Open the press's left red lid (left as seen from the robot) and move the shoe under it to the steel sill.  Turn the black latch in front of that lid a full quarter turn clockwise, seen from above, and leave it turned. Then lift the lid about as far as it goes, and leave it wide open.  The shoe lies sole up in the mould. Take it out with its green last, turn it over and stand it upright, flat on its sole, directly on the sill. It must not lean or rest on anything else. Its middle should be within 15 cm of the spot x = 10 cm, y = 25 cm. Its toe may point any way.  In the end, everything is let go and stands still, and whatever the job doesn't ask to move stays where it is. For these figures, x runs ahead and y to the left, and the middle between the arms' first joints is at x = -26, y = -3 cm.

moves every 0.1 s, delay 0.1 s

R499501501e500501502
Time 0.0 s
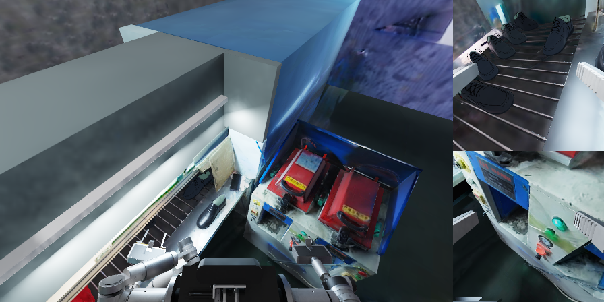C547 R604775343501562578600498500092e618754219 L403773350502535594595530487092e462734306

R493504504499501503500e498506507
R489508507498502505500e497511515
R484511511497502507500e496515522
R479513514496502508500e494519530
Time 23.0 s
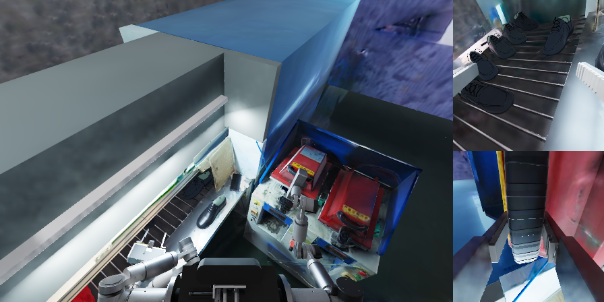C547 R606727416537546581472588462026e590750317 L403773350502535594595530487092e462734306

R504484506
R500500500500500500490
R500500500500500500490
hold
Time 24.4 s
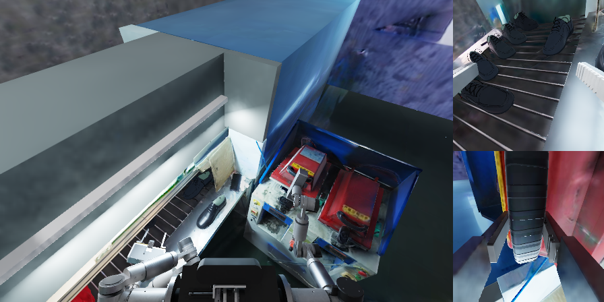C547 R606728415536548580471587461033e590750318 L403773350502535594595530487092e462734306

hold
hold
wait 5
R500500502505500497509
R500499503509500494509
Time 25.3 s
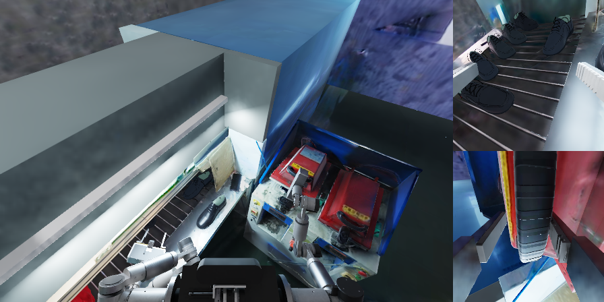C547 R606727416536546581471588462040e590750318 L403773350502535594595530487092e462734306

R500499501505500496460
R501500500501500499460
R501500500500500500465
R501494503503500499475
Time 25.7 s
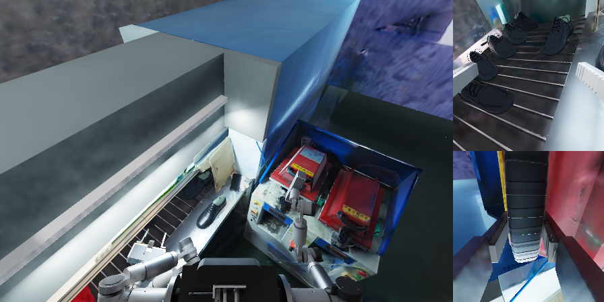C547 R605730415537542583474590466026e591754313 L403773350502535594595530487092e462734306

R501497501502500499475
R501497501501500499475
R501495502
R502493502500500500490
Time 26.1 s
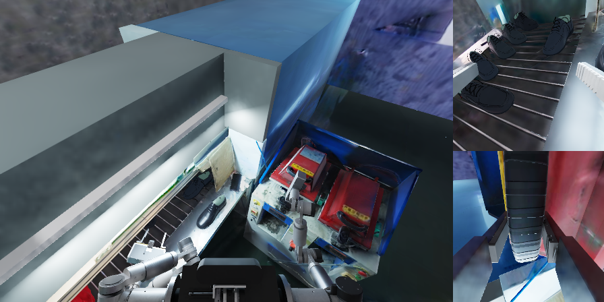C547 R605730415538541583474591466026e592754313 L403773350502535594595530487092e462734306

R502492502
R502491503500500500490
R503486505
R503490503500500499490
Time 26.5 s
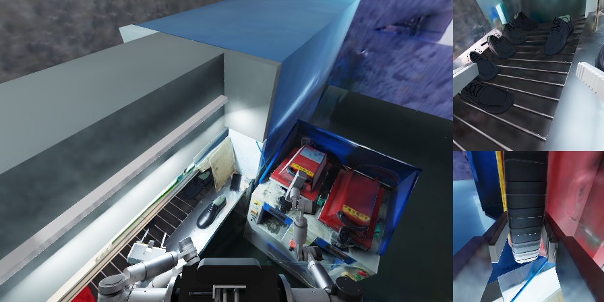C547 R605730415537544582472589464026e592752315 L403773350502535594595530487092e462734306

R500500500500500500490
R500500500500500500490
R501496501
hold
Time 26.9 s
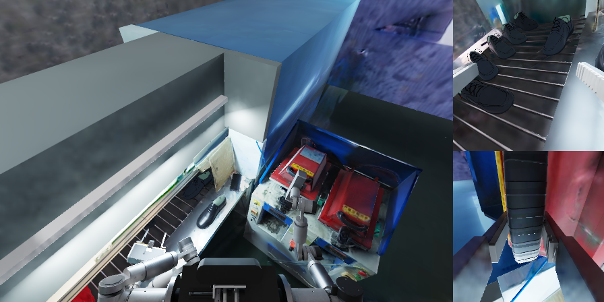C547 R605730415537545581472589464026e591752315 L403773350502535594595530487092e462734306

R499503499
R499503499
hold
hold
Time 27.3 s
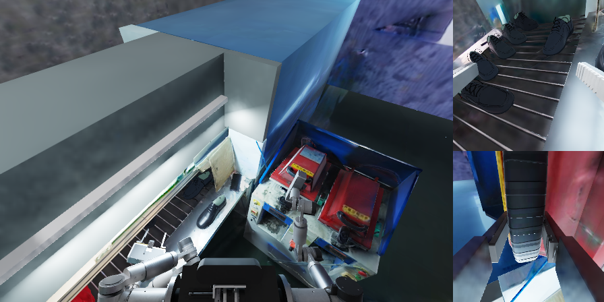C547 R605730415537544582472589465026e591753314 L403773350502535594595530487092e462734306

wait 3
R500500500500500500514
R500500500500500500512
R501500500500500500509
hold
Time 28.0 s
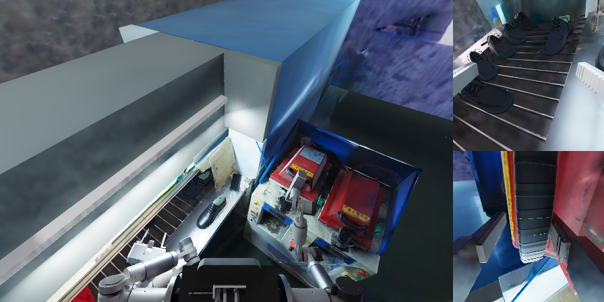C547 R606730415537544582473590465038e591753314 L403773350502535594595530487092e462734306

hold
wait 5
R499499500503500498509
R499498500506500495509
R500499500504500497460
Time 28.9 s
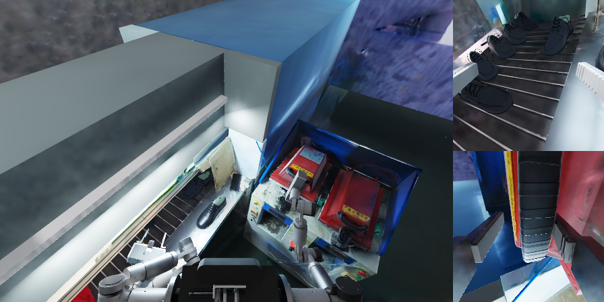C547 R606729415538540583475591468044e592754313 L403773350502535594595530487092e462734306

R500501500500500499460
R500500500500500500465
R501497501501500500475
R501497501501500500475
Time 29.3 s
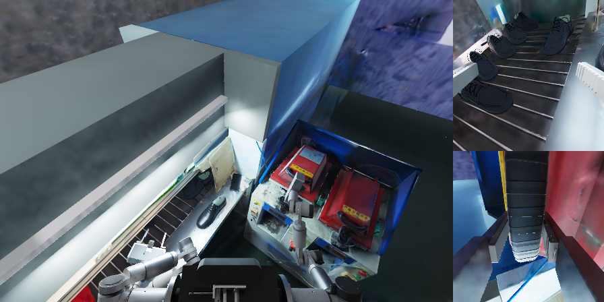C547 R605732415538540583476591467026e592755311 L403773350502535594595530487092e462734306

R500497501501500500475
R501496501
R501494502
R501493502
R502493502500500500490
R502492503
R502490503500500500490
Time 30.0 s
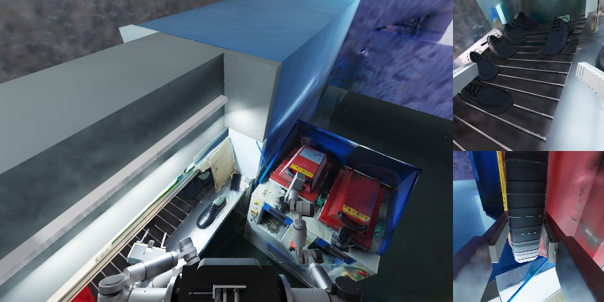C547 R605731415538542582474590465026e592754313 L403773350502535594595530487092e462734306

R502489504
R503488504500499500490
R503488504
R503487505500500500490
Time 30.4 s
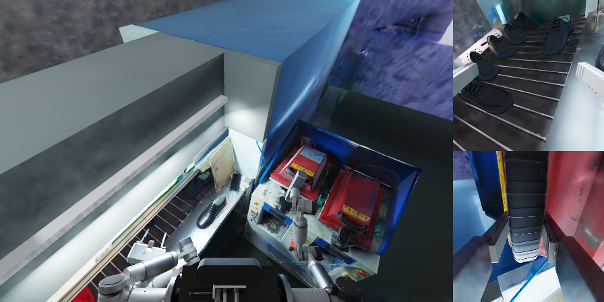C547 R605729415537545582473589464026e592752316 L403773350502535594595530487092e462734306

R504486505499500500490
R504485505
R504484506500500501490
R504484506499500501490
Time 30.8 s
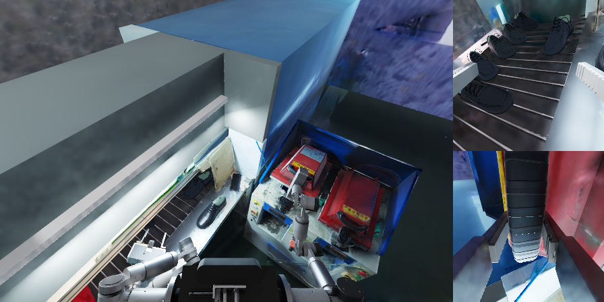C547 R606726416536547580472588462026e591748320 L403773350502535594595530487092e462734306

R504484506
R504485506500500500490
R504486506499500501490
R505485507
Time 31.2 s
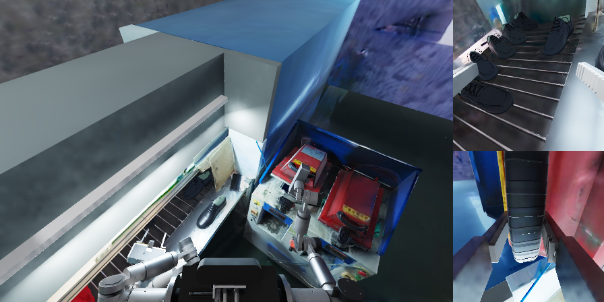C547 R607721418536550579470586459026e591743324 L403773350502535594595530487092e462734306

R504487506500500500490
R503489505e493491506
R500500500500500500490
R500500500
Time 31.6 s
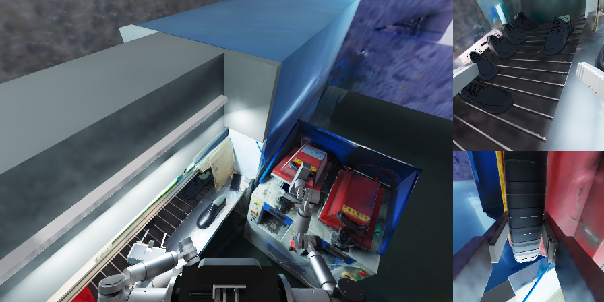C547 R608720418535551579468585459026e591742326 L403773350502535594595530487092e462734306

R500502501
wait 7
R500500500500500500514
R500500500500500501512
R500500500500500500509
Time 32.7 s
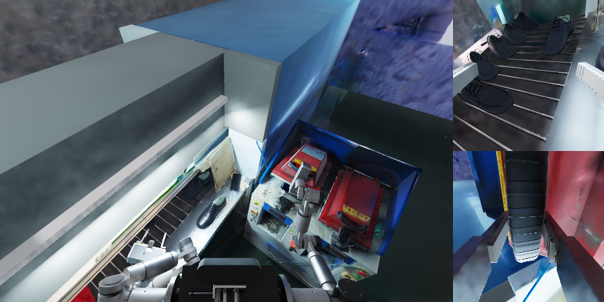C547 R608720418535551579468585459033e591742326 L403773350502535594595530487092e462734306

hold
hold
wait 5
R500499501507500496500
R501497501513500491500
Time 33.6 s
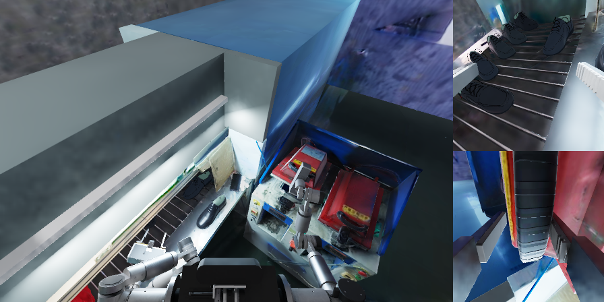C547 R608721418536547580470587462038e592745323 L403773350502535594595530487092e462734306

R502498501514500489500
R502497501514500489500
R501497501514499489495
R501497500514500488495
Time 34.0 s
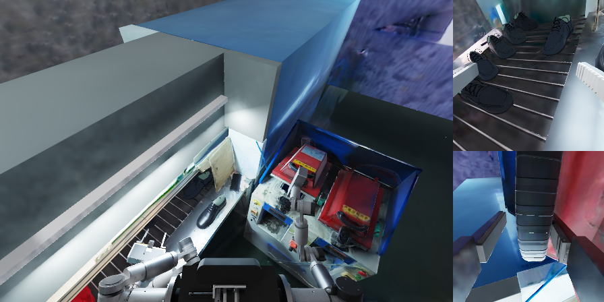C547 R607720419541523588485597481036e596755311 L403773350502535594595530487092e462734306

R501497500514500488500
R501496500515500489500
R502496500515500489500
R501495499514500488500
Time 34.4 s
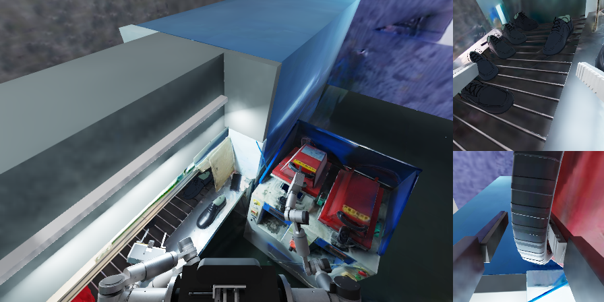C547 R608718419543496590501600503034e602762300 L403773350502535594595530487092e462734306

R501495499514500488500
R501495499515501488500
R501496500508501493467
R500496500501500497467
